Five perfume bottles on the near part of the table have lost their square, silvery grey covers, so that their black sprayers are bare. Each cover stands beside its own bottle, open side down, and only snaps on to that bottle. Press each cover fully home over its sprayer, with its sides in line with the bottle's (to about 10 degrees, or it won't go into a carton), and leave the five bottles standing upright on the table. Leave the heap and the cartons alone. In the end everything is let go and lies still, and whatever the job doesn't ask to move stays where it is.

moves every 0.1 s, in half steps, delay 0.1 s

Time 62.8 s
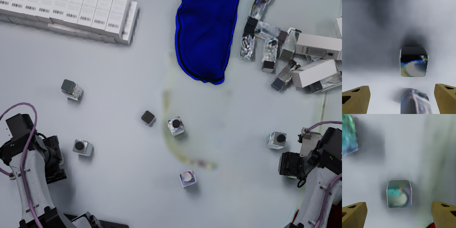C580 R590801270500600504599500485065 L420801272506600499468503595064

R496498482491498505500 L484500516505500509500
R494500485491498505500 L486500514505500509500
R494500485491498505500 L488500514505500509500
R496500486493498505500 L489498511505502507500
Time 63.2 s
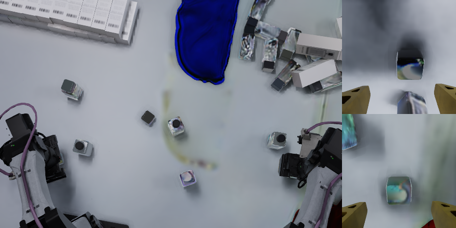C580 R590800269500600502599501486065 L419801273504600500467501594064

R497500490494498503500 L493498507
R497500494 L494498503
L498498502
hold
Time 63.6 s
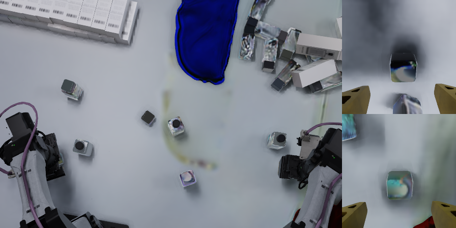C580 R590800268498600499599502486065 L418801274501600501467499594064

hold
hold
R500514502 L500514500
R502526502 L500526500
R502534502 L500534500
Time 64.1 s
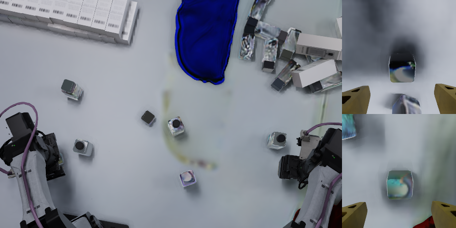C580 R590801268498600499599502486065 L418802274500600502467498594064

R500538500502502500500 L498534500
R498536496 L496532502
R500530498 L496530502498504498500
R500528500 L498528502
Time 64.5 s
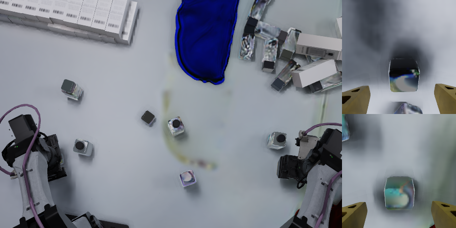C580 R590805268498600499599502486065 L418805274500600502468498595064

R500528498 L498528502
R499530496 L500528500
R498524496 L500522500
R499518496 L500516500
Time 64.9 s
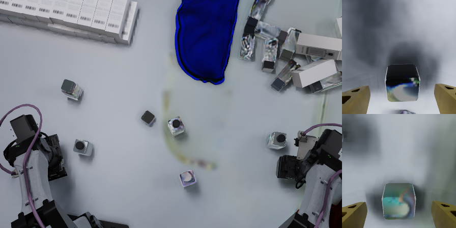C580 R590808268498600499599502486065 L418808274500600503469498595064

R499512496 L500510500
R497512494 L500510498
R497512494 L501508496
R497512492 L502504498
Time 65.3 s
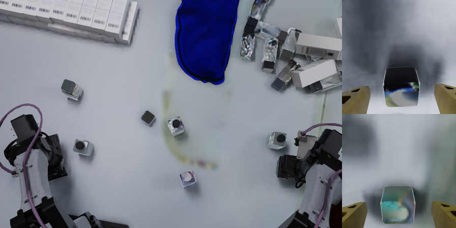C580 R590808268499600500599501486065 L418810275500600502469498595064

R497508494
R499504496
hold
hold
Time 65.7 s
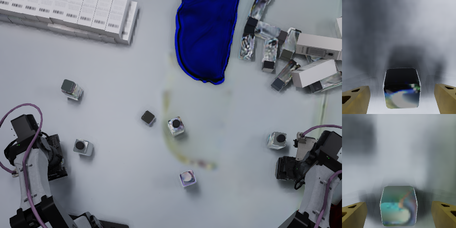C580 R590810267498600499599502486065 L418810275501600502470499595064

hold
hold
R500500500500502500460 L500500498500500500460
R500500500500502500460 L500500498500500500460
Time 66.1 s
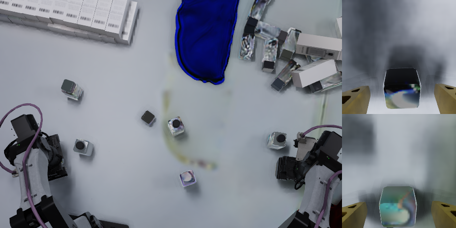C580 R590810267498600499599502486056 L418810275501600502470499595055

R500500500500500500460 L502500498500500500460
R500500500500500500469 L500500500500500500469
R500500500500500500469 L500500500500500500469
R500500500500500500470 L500500500500500500469
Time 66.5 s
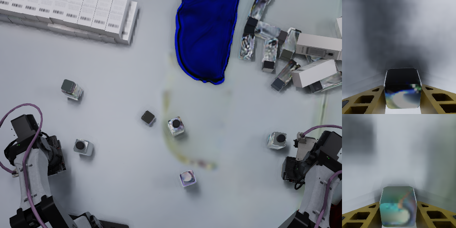C580 R590810267498600499599502486031 L418810274501600502470499595031

R498476502498502500490 L504470499498504498490
R497452504496504502490 L506440501496508497490
R492422513500506500490 L513410504502518500490
R487398526504508498490 L516392512513524506490
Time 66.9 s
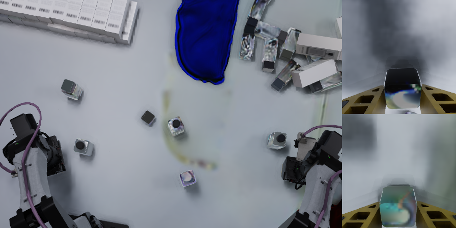C580 R590807267497600498599502484031 L418807274502600499471501596031

R478388531509506495490 L527394509517534508490
R467384539513500492490 L535404506515540508490
R457394546509496495490 L537418509509544505490
R454404550506494497490 L542424511507546505490
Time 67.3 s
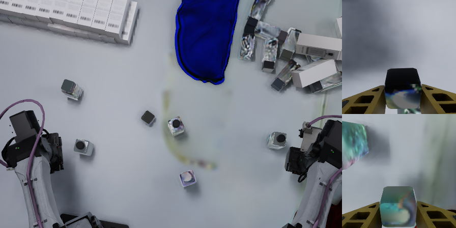C580 R587791275501600504599500483031 L423791277498600509491491599031

R456428550500496502490 L544436515500544502490
R461454541493498505490 L544444515496538501490
R471482522489500505490 L532460510496526499490
R472496518489502505490 L527476509494518499490
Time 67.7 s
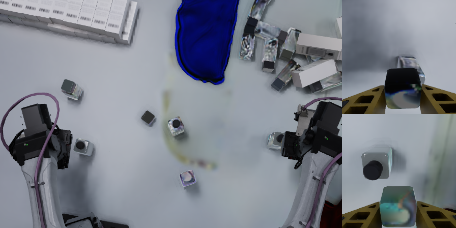C580 R583782283501600506599499486031 L430783279499600509510491599031

R474494517491502505490 L527486507492512497490
R478490521494502503490 L525486509494508499490
R481492523 L522488513498506498490
R484496516496502502490 L518492512
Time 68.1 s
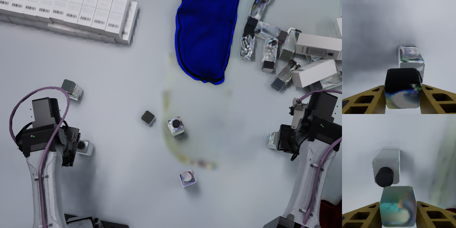C580 R580783286499600502599501485031 L434783279501600503519496598031

R484498516 L516494512500500500490
R486498518 L516496514500498500490
R484498518498502500490 L516496514498498500490
R484498518 L514496514
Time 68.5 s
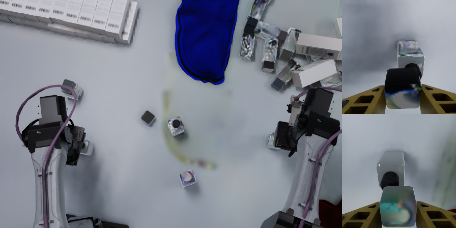C580 R579784287498600499599501484031 L437784280502600501522499598031

R488496516 L510492513
R491494511 L504490512
R495492511 L500488512
R495490511 L500488512
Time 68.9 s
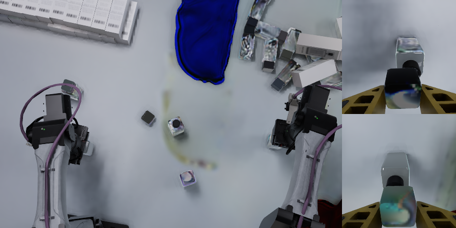C580 R577785288498600499598502483031 L439785280502600499522500598031

R495490509 L500488512
R495490509 L500488512
R495492507 L499490510
R494496503 L499494504
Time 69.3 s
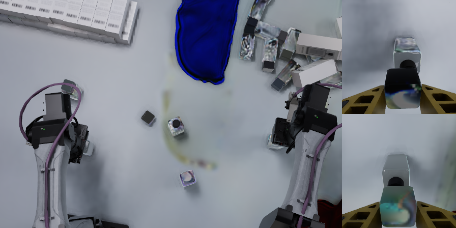C580 R577784289499600500599501483031 L439784281502600501521499598031

hold
hold
hold
hold
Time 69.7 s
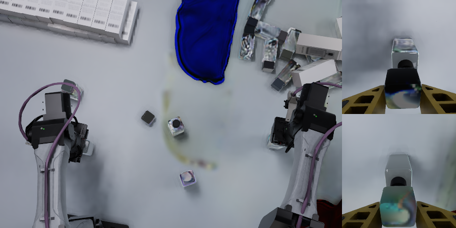C580 R577784290498600499599501483031 L439783282501600501520498598031

hold
R500504500 L500502502
R500508500 L503506506
R500512502 L505508507
R500518500 L505510509
R500522500 L503512510
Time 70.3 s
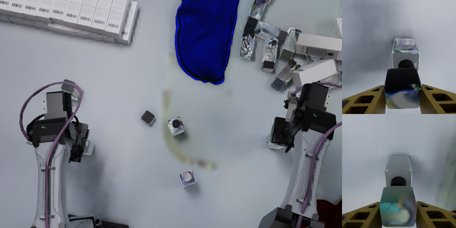C580 R577784290498600499599501483031 L439784282501600500520500598031

R500526500 L501516508
R500528500 L501520506
R500528502 L500524502
R500530500 L500528500
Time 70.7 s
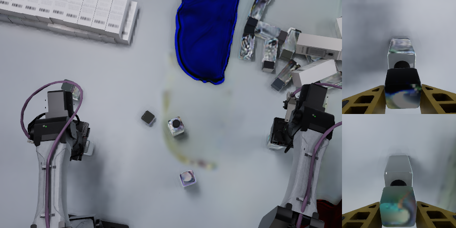C580 R577786289498600499599502483031 L439785283501600502520498598031

R500530500 L500530500
R499540494496500502490 L500530500
R496548488490500503490 L502532498
R496548486488500504490 L501536492496500499490
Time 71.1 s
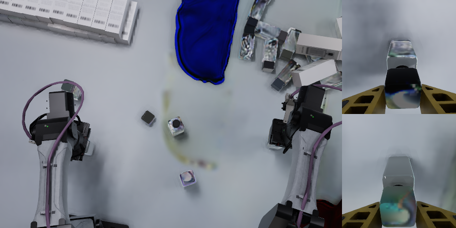C580 R577790289498600498599502483031 L439788283501600501520499598031

R496542484489500505490 L502540486492500497490
R493546481487500506490 L502536486490500497490
R493552479485500506490 L504532483490500497490
R493556477483500506490 L504532481490500497490
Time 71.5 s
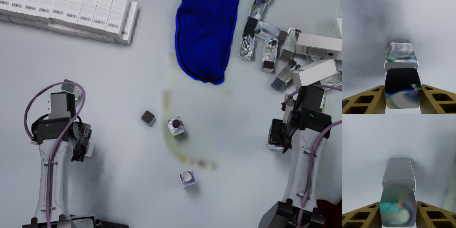C580 R577790289498600497599502483031 L439790282501600500520500598031

R490562473481500507490 L503536477488500498490
R490566471479500507490 L505540475485500496490
R490570467477500509490 L505542473483500496490
R489574465475500509490 L506544469481500496490
R500500500500500500490 L500500500500500500490
R500500500
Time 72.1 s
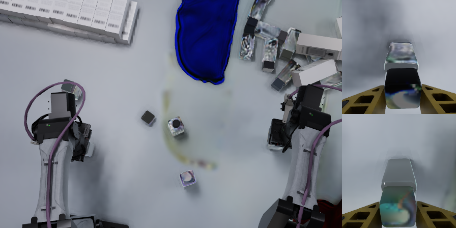C580 R577792289498600496599502483031 L439791282501600499520500598031

L500500500
hold
hold
hold
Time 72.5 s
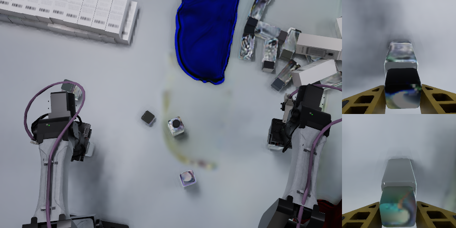C580 R577792289497600496599502483031 L439790282501600499520500598031

L501516492496500499490
L502528486494500499490
L502532482492500497490
L503534479490500497490
L503536477490500497490
L505538473488500498490
L504542471486500498490
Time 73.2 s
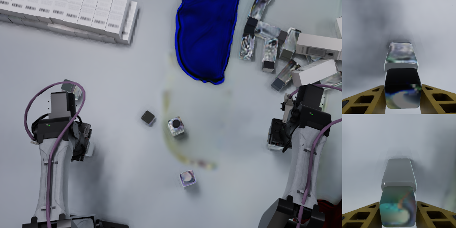C580 R577792289497600496599502483031 L439791282501600500520500598031

L506544469483500496490
L506546465481500496490
L505546463479500497490
L505544463479500497490
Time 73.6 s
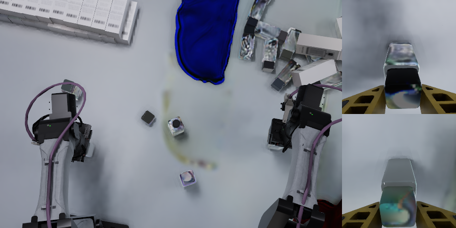C580 R577792289497600496599502483031 L439792282501600499520500598031

L505548461477500497490
L505550457477500497490
L506552455475500495490
L506552455475500495490
L507550457475500495490
L503524479490500497490
L500498502504500499490
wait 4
R500500500502500500535 L502502502504500499535
R500500500502500500535 L502502500502500500535
R500500500502500500530 L502502500502500500530
hold
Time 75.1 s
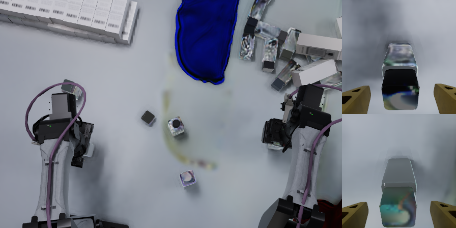C580 R577792289497600496599502483064 L439792282501600500520500598064

hold
hold
hold
R500488500 L506474501
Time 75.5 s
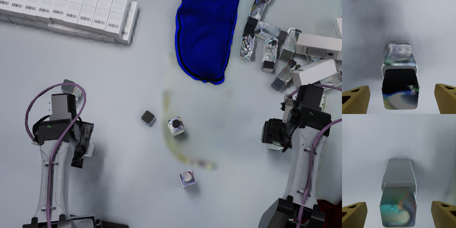C580 R577792289497600496599502483065 L439792282501600501520499598065

R500476498 L511448505
R499458496 L522436511504502499500
R499442496504500498500 L528436517508502499500
R499432494512500496500 L546454516512508498500
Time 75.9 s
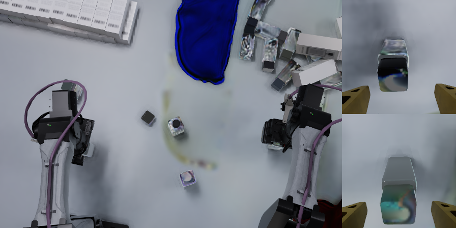C580 R577790289497600495599502483065 L441786284501600503520497598065

R497430490517500494500 L557466523514512498500
R496436486519500493500 L571482533514518498500
R494450487517500494500 L574492545512522496500
R496468484514500496500 L578502555510524497500
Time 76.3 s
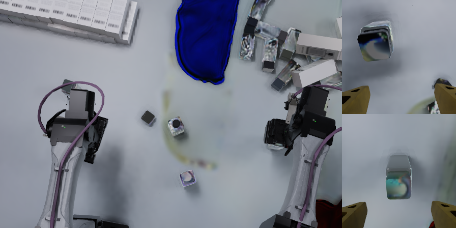C580 R576780288500600505599500483065 L452782287502600509531491595065

R497484492510500497500 L552504548508516497500
R499482496512500496500 L552516546502516498500
R498478498515500494500 L558522547498520500500
R499472496519500493500 L571530553496524501500
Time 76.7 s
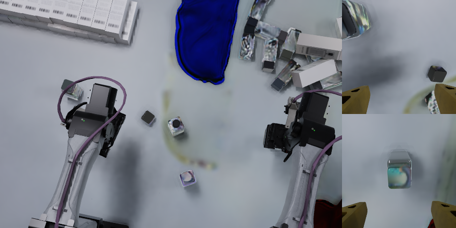C580 R576779286501600507599500483065 L460784291503600509540490591065

R500474498515500494500 L558524543496520501500
R499470496517500494500 L551526540496516501500
R497470492515500494500 L553530540494518501500
R496468488517500494500 L560540545490520501500
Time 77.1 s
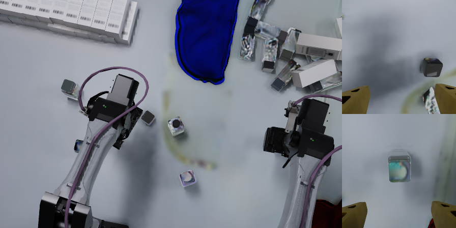C580 R575776285503599513599499483065 L470789296503600505549494587065

R497470492516500496500 L553536536490518501500
R497472492512500496500 L542532529494512501500
R499478494510500497500 L533526524498508500500
R497480494508500497500 L533526524500506498500
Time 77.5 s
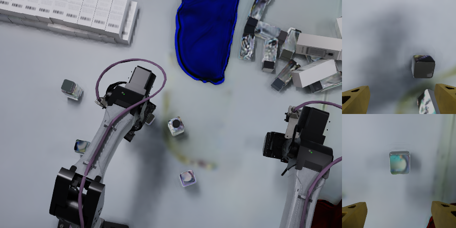C580 R574772282505598518599498483065 L477795301501600500556499583065

R497480492508500497500 L531528522
R497480494508500497500 L527526523
R497482492506500499500 L525520521
R497486492 L523518521500502498500
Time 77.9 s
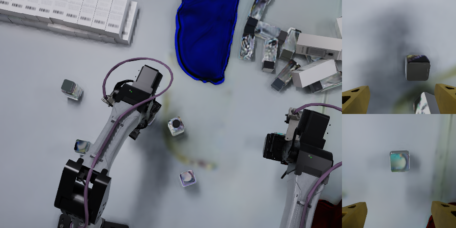C580 R574770281506598521599498483065 L480799302501600500557499582065

R497486492 L522518517
R497486492504500498500 L522518517
R497484492 L522518515
R499486494 L518514514
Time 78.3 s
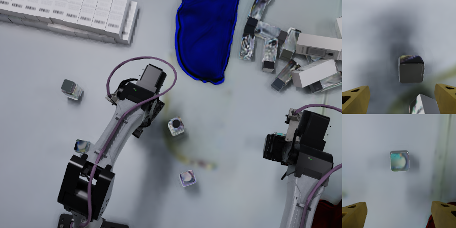C580 R574769281506597522599498483065 L482801304501600500558499582065

R499488494 L514510512
R499492496 L511508511
R500492498 L509508509
R500492498 L509508509
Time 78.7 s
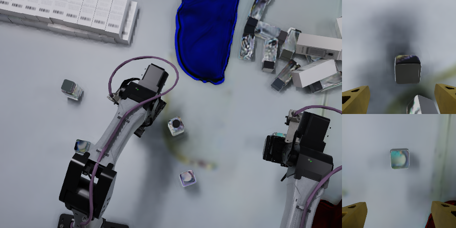C580 R574769280506598521599498483065 L483801304501600500558499582065

R500492498 L509508509
R500492498 L509506507
R500494498 L506504501
hold
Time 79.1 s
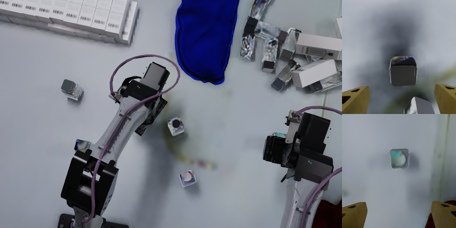C580 R574768280506597523599498483065 L484802305502600500558499582065

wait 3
L500514500
L500526500500502500500
L500534500
L497538494
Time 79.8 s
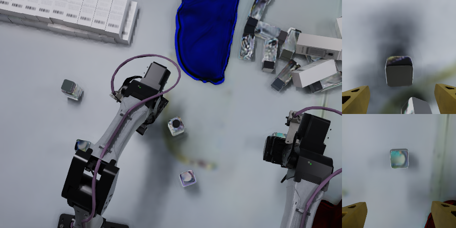C580 R574768280506597523598497483065 L485803306503600501558498582065

L497536490
L497532490
L497530492
L497530492
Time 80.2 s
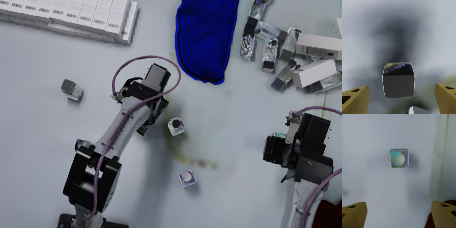C580 R574768280507597523598497483065 L485807306503600501558498581065

L497530490
L496524488
L496518488
L496514488
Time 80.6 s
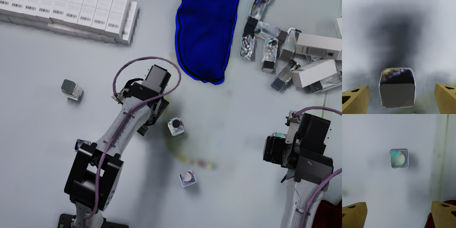C580 R574768280507597523598497483065 L485809306503600501558497581065

L495512489
L495510489
L495506495
L498502498
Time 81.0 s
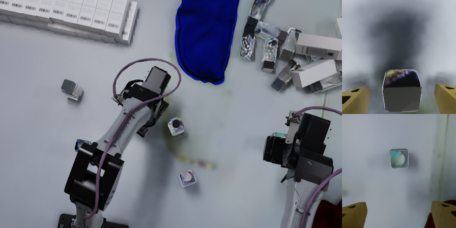C580 R574768280507597523598497483065 L485811305502600500558499581065

hold
hold
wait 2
L500500500500502502460
L500500500500502502460
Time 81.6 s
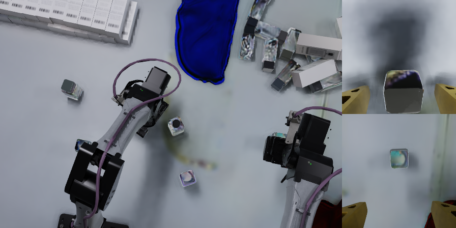C580 R574768280507597523598497483065 L485811305502600500558499581055

L498500500500502500460
L498500500500502500469
L500500500500502500469
L500500500500500502469
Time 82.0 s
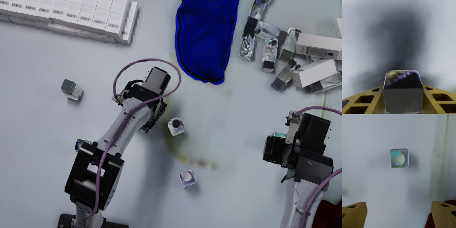C580 R574768280507597523598497483065 L485811305502600500559499581031

L500468498498504502490
L502436498496510502490
L514402496502522500490
L522380495510534497490
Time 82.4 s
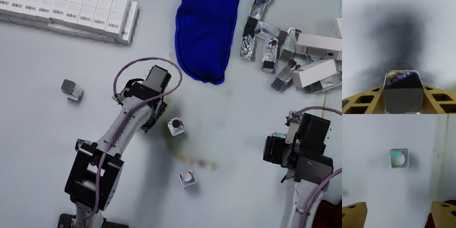C580 R574768280507597523598497483065 L485808305501600498561501579031

L530380484511542495490
L536380479511546495490
L546398478508548497490
L551416473504550499490
